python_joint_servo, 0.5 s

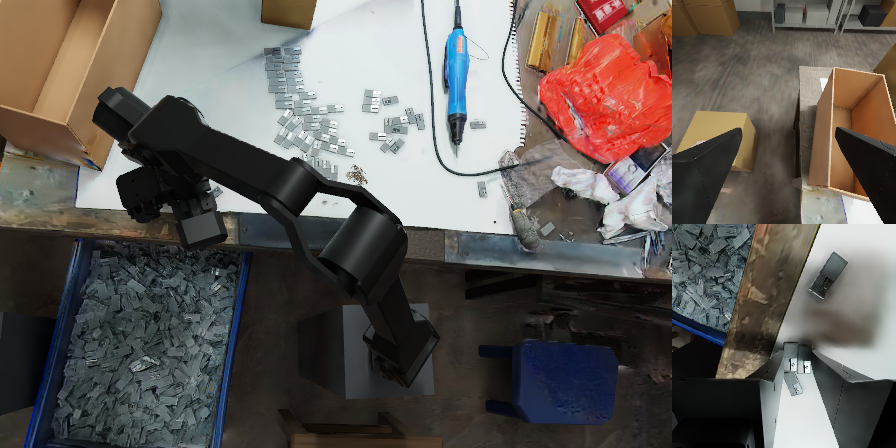R joints 52 120 85 -56 0 -56, 235 -10 14, -2 -2 -100, 95 31 -2, 21. L joints 0 69 74 -44 0 1, 350 307 291, 77 0 -64, -1 -100 -1, 85. Camera 16 -80 803, 22 -18 -96, -3 -98 18
right.servo_j([0.908, 2.097, 1.478, -0.977, 0.002, -0.982])
right.gripper.move(0.021)
left.servo_j([-0.004, 1.205, 1.286, -0.769, -0.001, 0.014])
left.gripper.move(0.085)

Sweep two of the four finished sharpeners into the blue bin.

right.servo_j([1.130, 1.956, 1.344, -0.989, 0.005, -0.904])
right.gripper.move(0.015)
